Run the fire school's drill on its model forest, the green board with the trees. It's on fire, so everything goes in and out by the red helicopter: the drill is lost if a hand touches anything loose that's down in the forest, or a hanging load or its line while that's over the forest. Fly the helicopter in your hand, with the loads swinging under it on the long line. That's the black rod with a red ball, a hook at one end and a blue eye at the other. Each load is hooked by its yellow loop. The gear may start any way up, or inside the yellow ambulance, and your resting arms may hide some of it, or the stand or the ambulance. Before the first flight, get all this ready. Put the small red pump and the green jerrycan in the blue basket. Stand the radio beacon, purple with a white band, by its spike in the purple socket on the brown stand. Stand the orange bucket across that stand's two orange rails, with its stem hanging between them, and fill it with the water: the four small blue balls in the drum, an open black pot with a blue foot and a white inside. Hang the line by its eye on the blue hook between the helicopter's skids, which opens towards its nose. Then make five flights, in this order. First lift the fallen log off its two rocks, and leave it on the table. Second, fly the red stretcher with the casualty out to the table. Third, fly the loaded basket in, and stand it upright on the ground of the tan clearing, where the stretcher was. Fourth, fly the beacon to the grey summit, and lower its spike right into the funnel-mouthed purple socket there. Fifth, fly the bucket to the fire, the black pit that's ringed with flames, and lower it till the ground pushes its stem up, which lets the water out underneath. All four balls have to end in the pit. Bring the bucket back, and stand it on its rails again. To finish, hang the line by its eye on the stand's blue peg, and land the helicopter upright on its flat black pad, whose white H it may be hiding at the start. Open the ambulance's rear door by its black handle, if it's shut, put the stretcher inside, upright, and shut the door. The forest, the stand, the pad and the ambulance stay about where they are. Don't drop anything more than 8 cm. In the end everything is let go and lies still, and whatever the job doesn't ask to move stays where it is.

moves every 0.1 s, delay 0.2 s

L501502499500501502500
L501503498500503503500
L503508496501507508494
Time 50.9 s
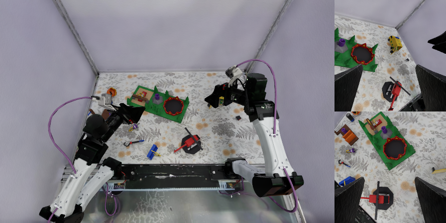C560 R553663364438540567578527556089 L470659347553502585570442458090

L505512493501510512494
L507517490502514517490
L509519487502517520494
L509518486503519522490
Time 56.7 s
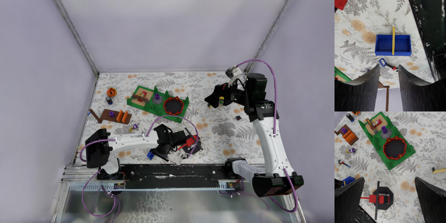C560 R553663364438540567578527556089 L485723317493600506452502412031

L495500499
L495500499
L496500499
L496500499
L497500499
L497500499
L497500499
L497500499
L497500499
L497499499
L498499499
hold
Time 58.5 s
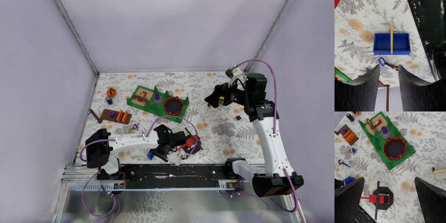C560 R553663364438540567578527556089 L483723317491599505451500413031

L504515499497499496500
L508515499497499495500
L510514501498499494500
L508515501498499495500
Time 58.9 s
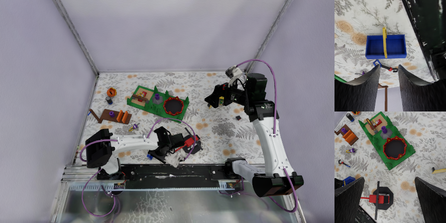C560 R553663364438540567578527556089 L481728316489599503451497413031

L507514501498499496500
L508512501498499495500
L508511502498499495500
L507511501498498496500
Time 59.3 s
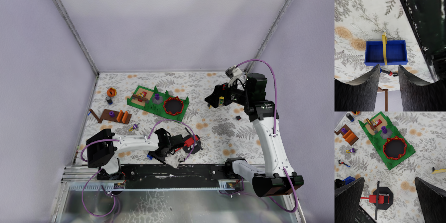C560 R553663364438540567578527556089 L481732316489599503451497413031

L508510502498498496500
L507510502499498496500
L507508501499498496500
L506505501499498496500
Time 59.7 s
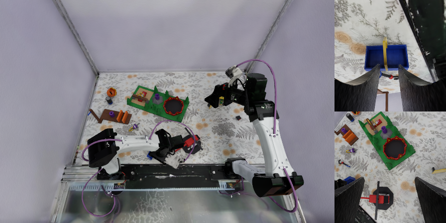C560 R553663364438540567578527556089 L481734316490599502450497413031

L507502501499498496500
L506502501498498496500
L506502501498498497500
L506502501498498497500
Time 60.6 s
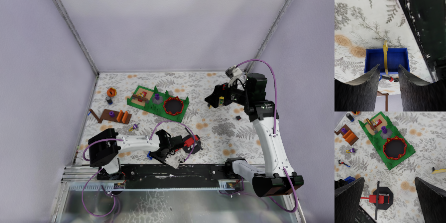C560 R553663364438540567578527556089 L482735316491600502451497413031

L504500500499499497500
L504500501499499497500
L504500500499499497500
L504500501499499497500
L503500500
L503500501
L503500501
L503500501
L504500500
L504500500
L503500500
L503499500
L502499500
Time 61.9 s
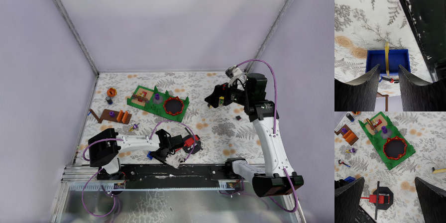C560 R553663364438540567578527556089 L482736316492600502451497413031

L502499501
L502499501500499498470
L502499500500499498470
L503499500500499498482
L502499500
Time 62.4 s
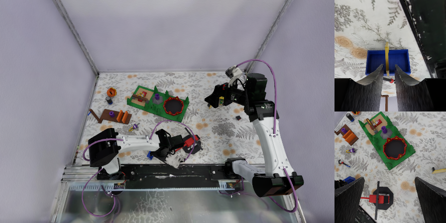C560 R553663364438540567578527556089 L482736316492600502451498413004

L502499500
L502499500
L502499500
L502499500
L502499500
L502499500
L502499500
L502499500
L502499500
L502499500
L502499500
L502499500
L502499500
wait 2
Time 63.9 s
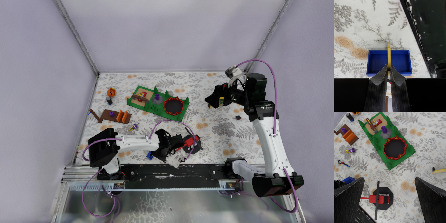C560 R553663364438540567578527556089 L483736316493600501452498413004

hold
L501496500
L501492500
L501483500
L500474501
L501465502500500499497
L501460503499500498497
L500465505497499494497
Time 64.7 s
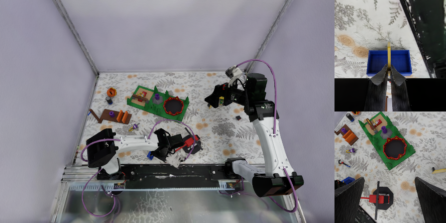C560 R553663364438540567578527556089 L484732316496600501452499412004

L499473507495499491497
L499484509493499486497
L503492510492499481497
L505499510492499478497
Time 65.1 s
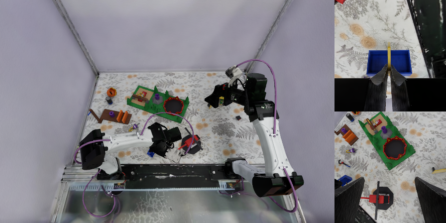C560 R553663364438540567578527556089 L484724318506600498457501410004

L507505509491500476497
L512505510491501474497
L516504511492501472497
L518502511493502471497
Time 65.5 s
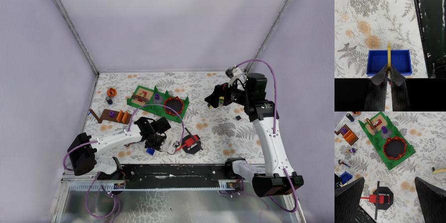C560 R553663364438540567578527556089 L482725322527596492465502406004

L519501511493502470497
L520499512493502470497
L520498512494502469497
L520497512494502469497
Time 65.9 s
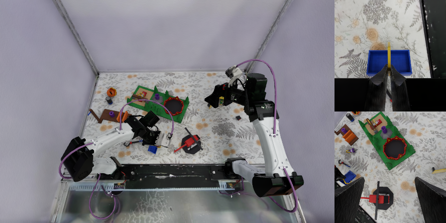C560 R553663364438540567578527556089 L483728326551585487471502404004

L520496511494502468497
L520495512494502468497
L519495512494501467497
L518497512494501468497
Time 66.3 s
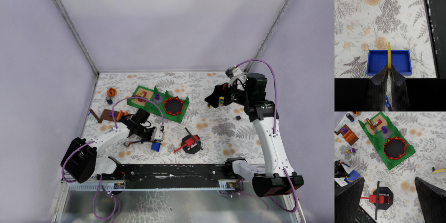C560 R553663364438540567578527556089 L486729330572568485478502403004

L517496512494501468497
L517496512495501470497
L516497511496501472497
L513495507498502479497
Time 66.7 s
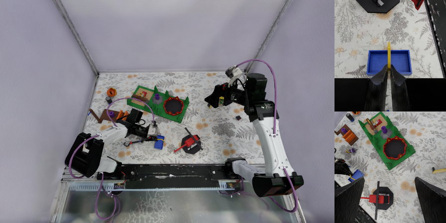C560 R553663364438540567578527556089 L488732334587547485483500401004

L511495505500503484497
L510495505501504488497
L507500503500503491497
L505505500498503493497
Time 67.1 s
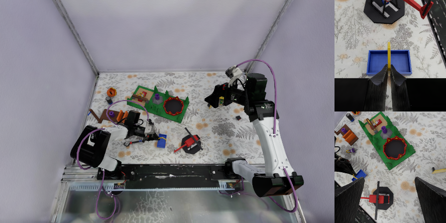C560 R553663364438540567578527556089 L491732336593533485484501401004

L503506499499502495497
L503506499499502496497
L502504499500502497497
L502502498499502497497
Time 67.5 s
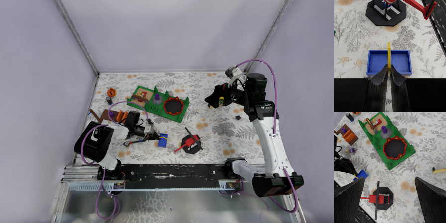C560 R553663364438540567578527556089 L492734336594530485484501401004

L502501497499502497497
L502501497498502497497
L501501496498503498497
L501501497498503498497
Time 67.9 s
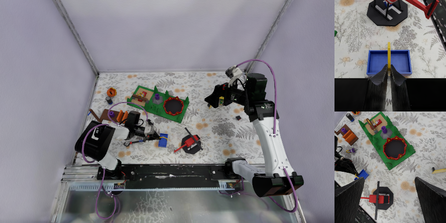C560 R553663364438540567578527556089 L492735337595529486484502401004

L501501497498503498497
L501500497498502498497
L502501497498502498497
L502501497498502498497
L501501497498503498497
L501501496498503498497
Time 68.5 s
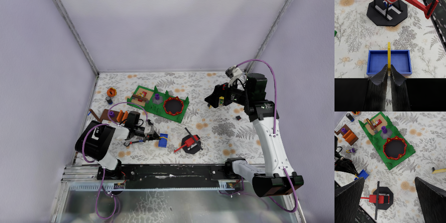C560 R553663364438540567578527556089 L492735337595529486484503401004

L501501496498503498497
L501501496498502499497
L501501497498502499497
L501501496498502499497
L501501496498502499497
L501501497498502499497
L501501496498502499497
L501501496498502499497
L501501496498502499497
L501501496498502499497
L501501496498502499497
L501501497498502499497
L501502497498502499497
L501501498
hold
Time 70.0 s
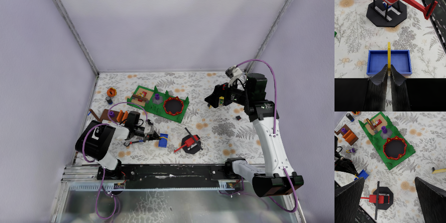C560 R553663364438540567578527556089 L492735336595528485484501401004

hold
L501502499
L501504499
L501507500500501498497
L501508501
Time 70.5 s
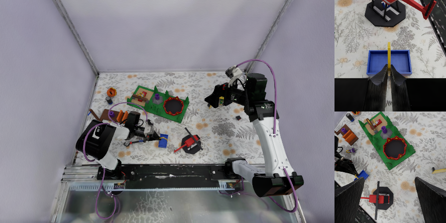C560 R553663364438540567578527556089 L492736336595528484483500401004

L501508501
L500507501
L500506501502500497497
L500505501
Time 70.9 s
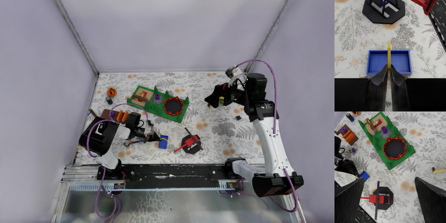C560 R553663364438540567578527556089 L492738336595527483482500402004

L500500500500500500497
L500500500500500500497
hold
hold
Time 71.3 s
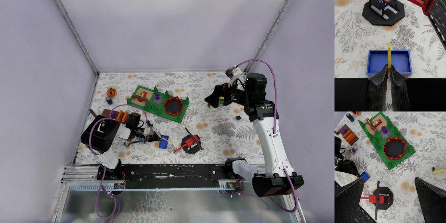C560 R553663364438540567578527556089 L492738335595524482481500402004

hold
L500500500500500500514
L500500500500500500514
L500500500500500500513
hold
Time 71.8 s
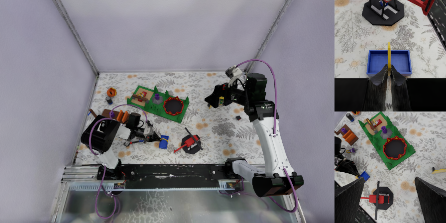C560 R553663364438540567578527556089 L492738335595524482481500402016

hold
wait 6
R504504501499500499500 L497499501
R508509501497501498500 L493498502
R518520502494501495493 L485495503
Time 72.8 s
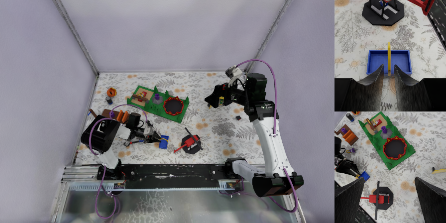C560 R553663364438540567578527556089 L492738335595524482481500402017

R527530503491501492493 L479490506
R525529502491500492494 L482488507
R524531500491499492491 L481486505502500501500
R524531498491498492492 L480487502501500502500
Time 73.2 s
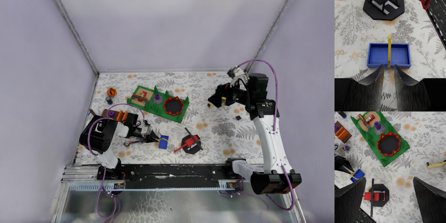C560 R560669367444548567582526551083 L487738338596525484483500401017

R528533498491499491495 L477485504501499503500
R530537499489499491492 L476483511502498506511
R530539498488498490492 L477483512502497509511
R531540498488499490494 L476485513502496512507
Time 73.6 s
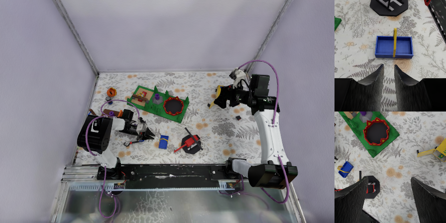C560 R569677368449558564585523547073 L481734341595526486486501401020

R533540498488499489492 L476486516502494515510
R535540498488500489493 L475485520503492517510
R535540497488500489495 L475486523503492518508
R535540497487501489494 L474486525502490519511
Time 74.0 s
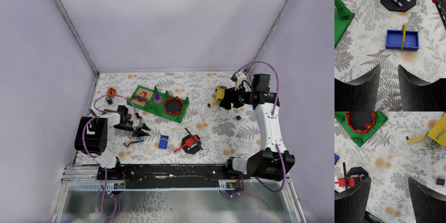C560 R578688370455568558587520544062 L474729346593535493491503400037

R535540496487501488494 L473487527501489519510
R534540496487501489500 L472488526501489519507
R536540496487501489500 L471489527501488519511
R536540496487501489500 L471490528502488519510
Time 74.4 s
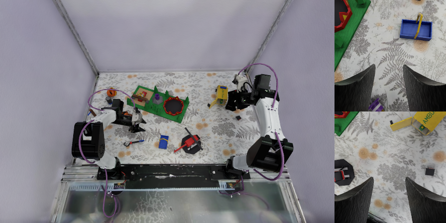C560 R588699371464578551590515541056 L468725354588548502499506400047

R536539497487501489500 L471490528502488519507
R536538497488501488500 L470491529503488519510
R537537499488501488500 L468492531503487519510
R538535501489501488500 L468494531503487519507
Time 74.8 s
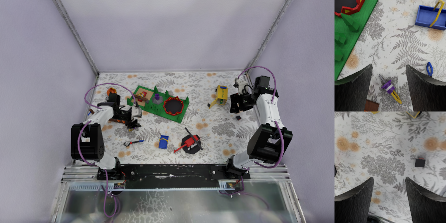C560 R598711371473587541592512537056 L461723361579560511507509401059

R539535502489501488500 L465496535504486520511
R541533503490501488500 L462498539504485522510
R534522504494501489500 L466500534503486519507
R528513506497500491500 L464501538504486520509
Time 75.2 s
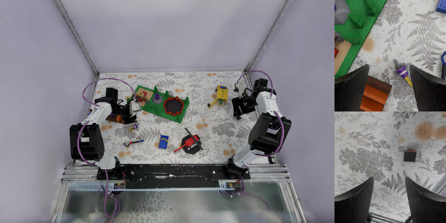C560 R606722371480593530593508535056 L455721368569569520514514402072

R523505507499500492500 L462500540506485521509
R518501507500500494500 L466498538506487518506
R515499506500500495500 L464497542507486519500
R511496505500500497500 L461496544508485520500
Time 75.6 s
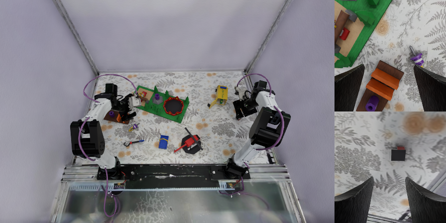C560 R612728371487596525594504534056 L447722376555579527521518404084

R509494505 L465495541508486518500
R508494505 L462494543508486520505
R507495503 L461493544509485521505
R506496502 L465491541509486519500
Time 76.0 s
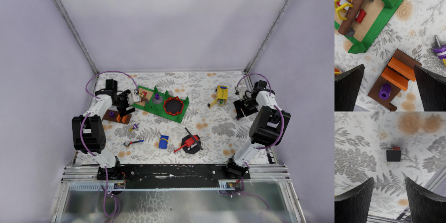C560 R614729372489596524594502533056 L439723385540585534527524407085

R506495502 L463491542509486520500
R506495502 L462490544509485521500
R506495502 L466489542509487518500
R506495502 L465490543510486519500
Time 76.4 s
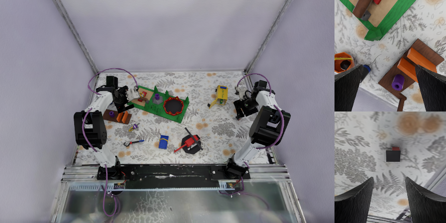C560 R614729372489596524594502533056 L430724394521589540532533411088

R506495502 L463489542510485521500
R505496501 L467487539510487519500
R503498499 L468487540510487518500
R500500497 L470487536510488517500
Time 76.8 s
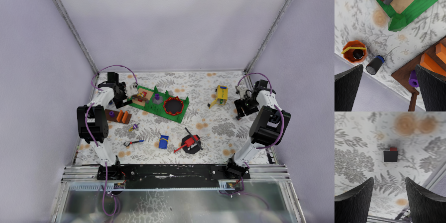C560 R615728373490596526594501533056 L422725402506590544535539415088

R499501497 L472487536510488516500
R499501497 L476487531509490514500
R499500497 L480489527508491511500
R499500497 L483488524508493510500
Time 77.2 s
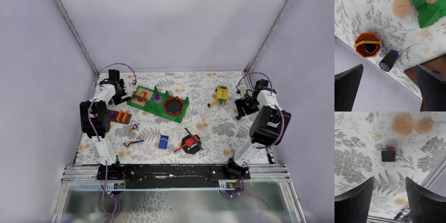C560 R616728373491596526594500534056 L415726410490588547536547419088

R499500497 L485489523508493508500
R499500497 L486490522508494508500
R499500497 L487489522508494507500
R499500497 L489488520508495507500
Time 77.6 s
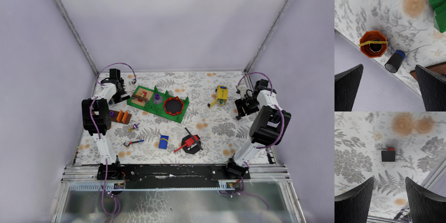C560 R616728373491596526594500534056 L413727413485587547536549421088

R499500498 L490488520508495506500
L491490519507496506500
L492490518507496505500
L492489516507496505500
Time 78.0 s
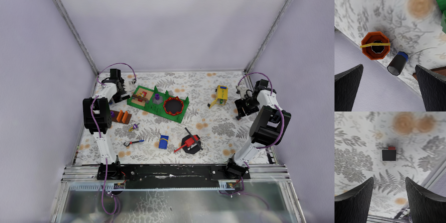C560 R616728373490596525594501534056 L412728415483586548536550421088

L493487515507496505500
L493485514507496505500
L493486514507496505500
L493486514507497504500
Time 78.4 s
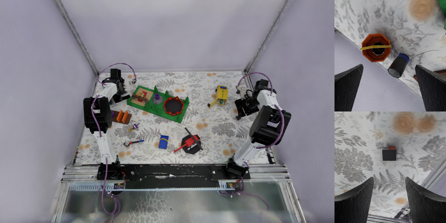C560 R616728373490596525594501534056 L411729415483586548536550421088

L493486514507497504500
L494486514507497504500
L493486513506496505500
L493486513506496505500
L493486513506497504500
L494487512506497504500
L494487512506497504500
L493487512506496504500
L493487512506496504500
L493487512506497504500
L494488512506497504500
L494488512506497504500
L493487512506496504500
L493487512506496504500
L493487512506496504500
L493487512506497504500
L494488512506497504500
L494488511506497504500
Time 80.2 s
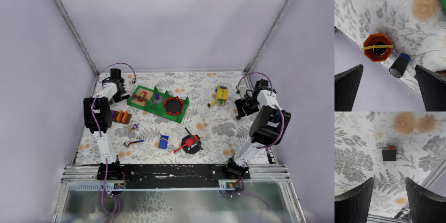C560 R616728373490596525594501534056 L411728416482586548536551422088

L495490510505497504500
L495490509504497503500
L495491509504497503500
L496491509504497503500
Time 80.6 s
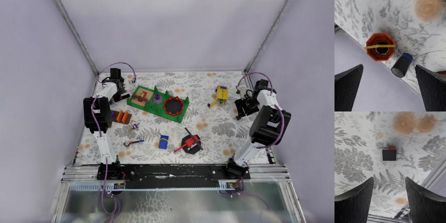C560 R616728373490596525594501534056 L411727417481585549536553423088

L496493507504497503500
L496493507504497503500
L496493507504498503500
L496493507504498503500
L496493507503498503500
L496493506503498503500
L496493506503498503500
L496493506503498503500
L496493506503498503500
L496493506503498503500
L496493506503498503500
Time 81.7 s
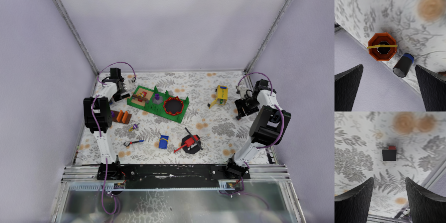C560 R616728373490596525594501534056 L411727417481585550536553423088

L498494506503498502500
L499497504
L499498503
L499499502
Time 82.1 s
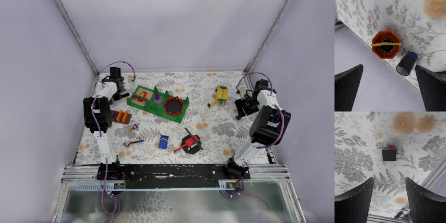C560 R616728373490596525594501534056 L409725418478583551536555425088

L500499502
L500499502
L500499502
L500499502
L500499502
L500499502
L500499502
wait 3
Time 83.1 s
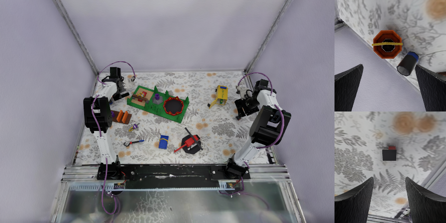C560 R616728373490596525594501534056 L409725418478583551536556426088

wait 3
L498503502
L497505503
L493511506500498499500
L490516508499497499500
L486519511499496499500
L483520510499496499500
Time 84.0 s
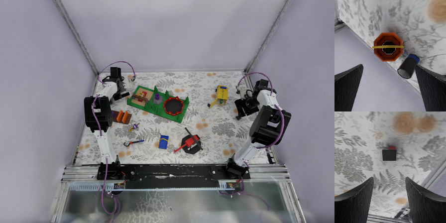C560 R616728373490596525594501534056 L409728420478583551537556426088

L485513506500497499500
L488511505
L491508506
L493508507
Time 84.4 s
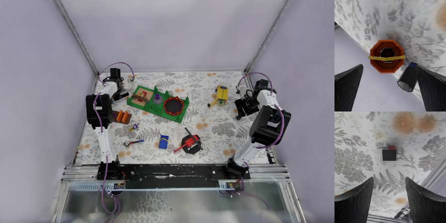C560 R616728373490596525594501534056 L405733423476584549539555426088

L494509507
L494508505
L494507505
L494507505
